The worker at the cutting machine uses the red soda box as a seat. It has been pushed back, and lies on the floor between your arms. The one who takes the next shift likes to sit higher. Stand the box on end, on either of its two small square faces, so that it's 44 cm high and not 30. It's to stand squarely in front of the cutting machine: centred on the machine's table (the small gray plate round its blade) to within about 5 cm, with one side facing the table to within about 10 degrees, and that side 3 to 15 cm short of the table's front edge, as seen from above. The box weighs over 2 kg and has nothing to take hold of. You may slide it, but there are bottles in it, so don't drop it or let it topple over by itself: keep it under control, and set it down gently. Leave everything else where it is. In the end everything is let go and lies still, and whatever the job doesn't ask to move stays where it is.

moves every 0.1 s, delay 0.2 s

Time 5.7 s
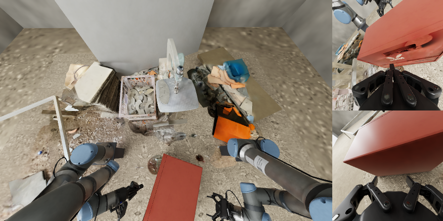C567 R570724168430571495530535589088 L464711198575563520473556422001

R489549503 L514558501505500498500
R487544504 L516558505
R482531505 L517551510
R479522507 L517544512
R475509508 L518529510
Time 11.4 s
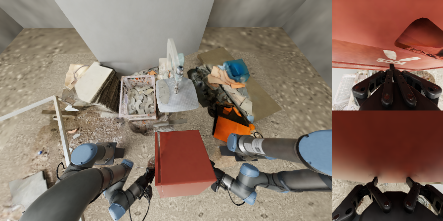C567 R563709237432552551494427568088 L487708229560559554506565424001

R497513528518499502500 L502514530
R497513526517500502500 L502514528
R497512520513499502500 L502512522
R497511517511499502500 L502510519
R497508511507499502500 L503507513
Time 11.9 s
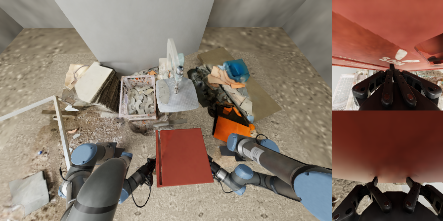C567 R563715251431534564496410543088 L487714242560559554506565424001

R497506508506500501500 L503505510
R497503502503499501500 L503502505
R498501501 L503499502
R498500498 L503498500
R498499498 L503497500
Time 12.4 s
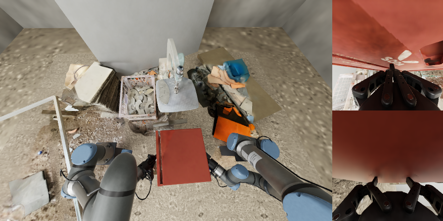C567 R562719256431526567497406534088 L487718247560559555505565424001

R498499497 L503497500
R498499497 L503497500
R498499497 L503497500
R498499497 L503497500
R498499497 L503497500
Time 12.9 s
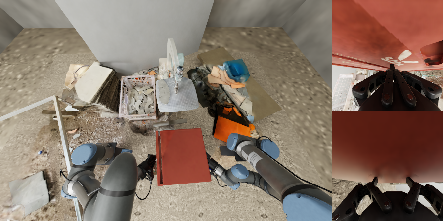C567 R562719256430526567497406534088 L487718247560559555506565424001

R498499497 L503497500
R498499497 L503497500
R498499497 L503497500
R498499497 L503497500
R498499497 L503497500
R498499497 L503497500
R498504497499499500500 L503502500
R498509497497499500500 L503506500
R498513498496499500500 L503510500
R499514498496500500500 L503511500
R499512498 L502510500
R500510498 L502508500
R499506499 L502504500
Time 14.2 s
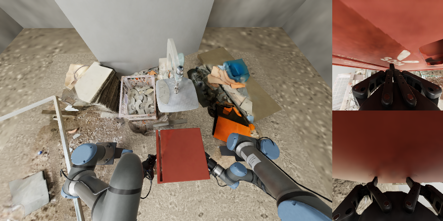C567 R562724256430530565497408538088 L486723247560559555506565424001

R500504499 L502502500
R499501499
R500501499 L502499500
L501499500
R500501499
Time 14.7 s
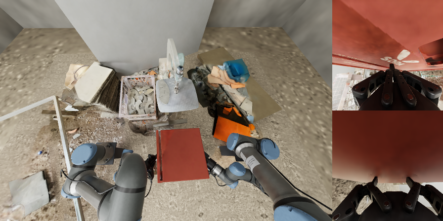C567 R563726256430530565497408538088 L486725247560559554506565424001

R502500499 L499499500
R503500499 L497499499
R511496496 L490494496
R518493493 L483489492
R515493494 L486490493
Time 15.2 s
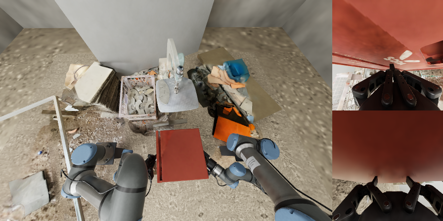C567 R564726256430529565497408538088 L485725247560558555507565424001

R506497498 L494495497
hold
hold
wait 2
R513493491 L489489492500500500540
R526486482 L478478484500500500540
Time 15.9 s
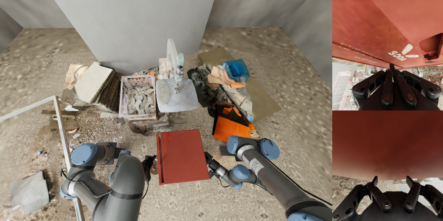C567 R568724254430529565497408538088 L482722245560558554507565424001

R530483476 L475472479500500500540
R524485479 L480475482500500500540
R516490484 L487482487500500500540
R512492489 L490487491500500500540
R506497495 L495495496500500500535
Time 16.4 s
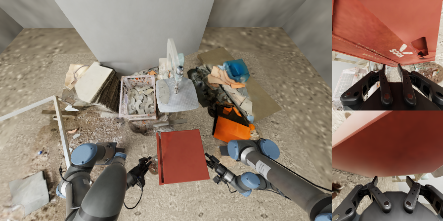C567 R577718247430529565497408538088 L473713239560558555506565424046

R502499497 L498498498500500500522
L500500500500500500510
hold
hold
hold
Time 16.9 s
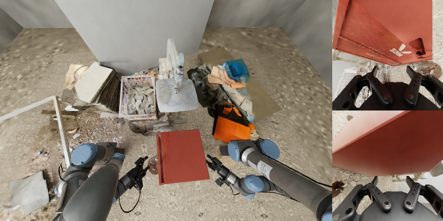C567 R579717245430530565497408538088 L471711237560558555506565424088

hold
hold
hold
hold
hold
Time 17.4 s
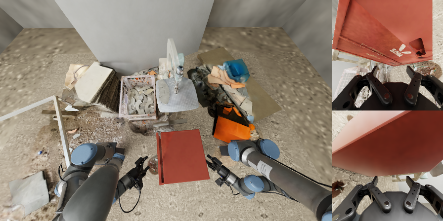C567 R579717245430529565497408538088 L471711237560558555506565424088

hold
hold
hold
hold
hold
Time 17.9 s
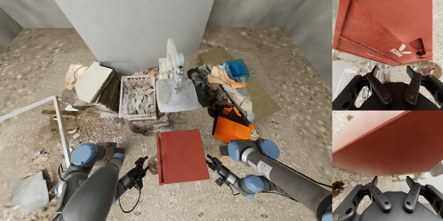C567 R579717245430529565497408538088 L471711237560558555506565424088

done
